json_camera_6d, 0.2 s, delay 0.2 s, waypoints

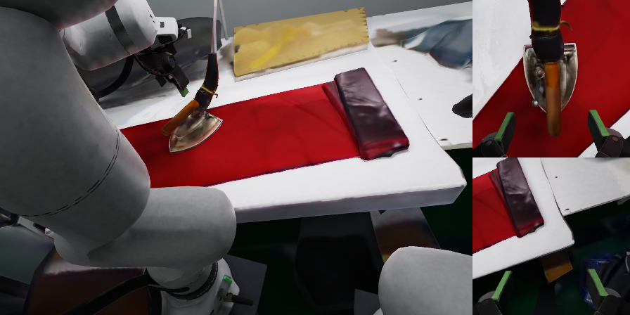R 425 -133 417, 26 14 96, 95 12 -28, 91. L -182 -200 835, 23 48 85, 78 43 -45, 91. Camera 716, -14 -59 -80
{"right": {"position": [0.425, -0.133, 0.417], "rotation": [0.153, -0.983, 0.099, 0.954, 0.120, -0.276], "gripper": 0.091}, "left": {"position": [-0.182, -0.200, 0.835], "rotation": [0.575, -0.770, 0.275, 0.785, 0.425, -0.451], "gripper": 0.091}}

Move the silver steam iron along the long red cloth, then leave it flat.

{"done": true}
